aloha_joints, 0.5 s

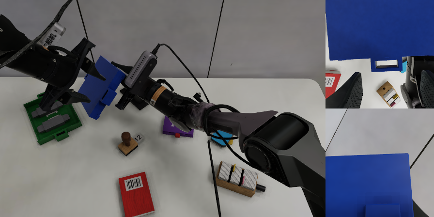R joints 37 139 -95 -21 -52 -20, 494 133 202, 60 79 14, 61 -57 56, 3. L joints -6 94 -83 -28 63 -41, 384 170 250, 29 -48 -83, 59 -60 54, 51. Camera -2 20 688, 59 -1 -80, -2 -100 0
[-0.110, 1.645, -1.443, -0.483, 1.092, -0.721, 0.51, 0.644, 2.433, -1.656, -0.373, -0.906, -0.350, 0.03]

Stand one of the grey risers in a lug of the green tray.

[-0.010, 1.775, -1.533, -0.332, 1.077, -0.492, 0.52, 0.662, 2.368, -1.655, -0.343, -0.755, -0.188, 0.00]
